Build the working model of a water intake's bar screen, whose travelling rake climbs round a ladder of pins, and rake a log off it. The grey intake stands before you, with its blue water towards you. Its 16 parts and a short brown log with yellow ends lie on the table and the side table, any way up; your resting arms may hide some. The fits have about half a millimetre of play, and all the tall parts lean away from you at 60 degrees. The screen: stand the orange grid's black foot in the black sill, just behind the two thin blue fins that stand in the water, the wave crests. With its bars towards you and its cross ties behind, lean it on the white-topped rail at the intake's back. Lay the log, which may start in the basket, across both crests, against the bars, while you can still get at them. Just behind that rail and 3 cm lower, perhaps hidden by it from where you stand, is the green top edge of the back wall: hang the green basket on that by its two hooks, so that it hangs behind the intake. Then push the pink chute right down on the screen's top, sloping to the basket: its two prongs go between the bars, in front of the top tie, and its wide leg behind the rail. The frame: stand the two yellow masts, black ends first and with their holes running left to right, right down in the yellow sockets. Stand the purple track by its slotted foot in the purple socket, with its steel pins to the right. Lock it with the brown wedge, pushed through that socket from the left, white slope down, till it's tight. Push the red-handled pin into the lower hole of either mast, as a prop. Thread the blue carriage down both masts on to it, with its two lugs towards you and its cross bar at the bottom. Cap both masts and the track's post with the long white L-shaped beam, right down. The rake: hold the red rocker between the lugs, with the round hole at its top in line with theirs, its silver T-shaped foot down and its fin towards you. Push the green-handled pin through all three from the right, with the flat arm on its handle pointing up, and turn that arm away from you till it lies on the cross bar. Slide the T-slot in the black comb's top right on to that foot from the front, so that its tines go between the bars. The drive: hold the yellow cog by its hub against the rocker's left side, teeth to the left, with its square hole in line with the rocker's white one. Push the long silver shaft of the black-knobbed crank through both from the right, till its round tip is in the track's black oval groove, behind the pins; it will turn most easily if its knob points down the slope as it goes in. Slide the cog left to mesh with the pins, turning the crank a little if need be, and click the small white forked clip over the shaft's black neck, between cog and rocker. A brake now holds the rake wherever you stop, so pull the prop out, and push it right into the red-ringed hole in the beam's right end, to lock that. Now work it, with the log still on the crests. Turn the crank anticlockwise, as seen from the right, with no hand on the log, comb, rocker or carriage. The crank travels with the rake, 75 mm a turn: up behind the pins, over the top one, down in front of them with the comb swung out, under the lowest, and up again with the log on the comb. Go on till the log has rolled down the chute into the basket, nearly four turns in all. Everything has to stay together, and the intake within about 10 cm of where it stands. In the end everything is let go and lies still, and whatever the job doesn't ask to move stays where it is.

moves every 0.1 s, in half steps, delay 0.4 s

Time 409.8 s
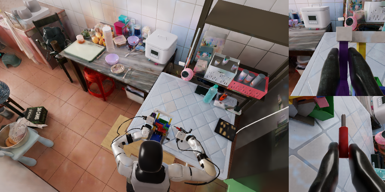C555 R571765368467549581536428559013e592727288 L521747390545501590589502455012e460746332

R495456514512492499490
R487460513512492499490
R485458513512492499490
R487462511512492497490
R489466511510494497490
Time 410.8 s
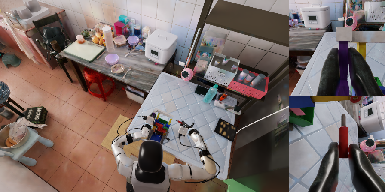C555 R570751374462541583528420553013e592725291 L521747390544501590590502455012e460746332

R498484504506498497490
R500484504506498499490
R500486504506500499490
R503484506506500499490
R503486506
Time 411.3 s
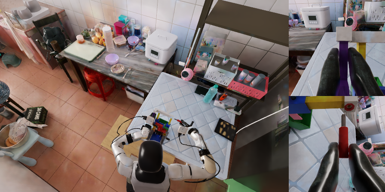C555 R569749375460540582527419553013e592725292 L521747390544501590590502456012e460746332

R502488504
R500492502
R500496502
hold
hold
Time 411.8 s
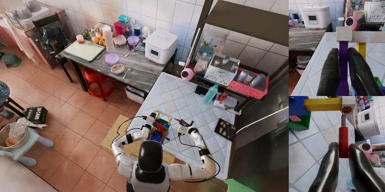C555 R568748375459539582526418552013e592725292 L521747390544501590590502456012e460746332

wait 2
R496500498502500498490
R494498499502502496490
R494498501
R492498503
R494498503
R494502501
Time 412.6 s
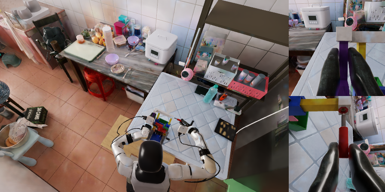C555 R569747376460538583526418550013e592725292 L521747390544501590590502456012e460746332

R496504500511500493490
R496502502525500488490
R492502499508498495490
R490500499485496507490
R492504499469498515490
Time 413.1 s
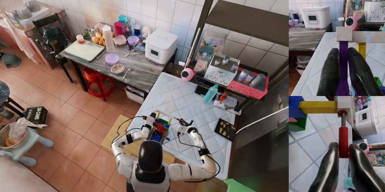C555 R568746376462537584525416549013e592724292 L521747390544501590590502456012e460746332

R496508498464500519490
R498506500489500507490
R498506502512500495490
R496502502529500487490
R494498503535500483490
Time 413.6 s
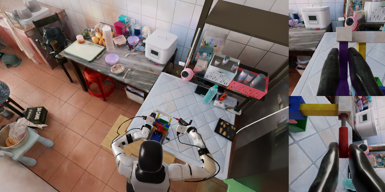C555 R566746377460540582525418552013e591725293 L521747390544501590590502456012e460746332

R494500501510500495490
R494500501486500505490
R496504500481500508490
R500506498489500507490
R500504498
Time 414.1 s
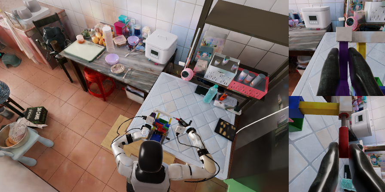C555 R566746377462533586522413543013e591725293 L520746390544501590590502456012e460746332

R500504498
R498504498
R498504498
R498504498
hold
